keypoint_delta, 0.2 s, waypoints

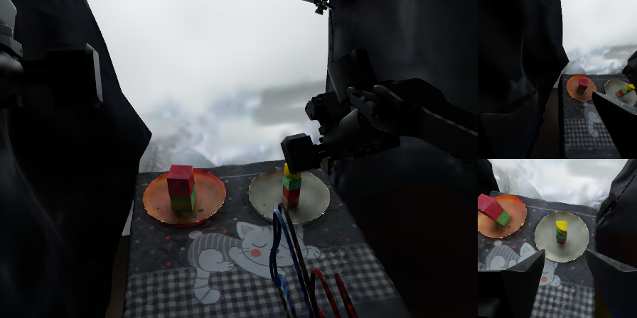R 150 415 548, -22 79 58, 94 0 35, 52. L -243 199 384, -12 59 80, 99 0 15, 72. Camera 624, 0 61 79, 100 0 0

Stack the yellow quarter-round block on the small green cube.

R511490472499490513491489510 L500500500504500501496500499
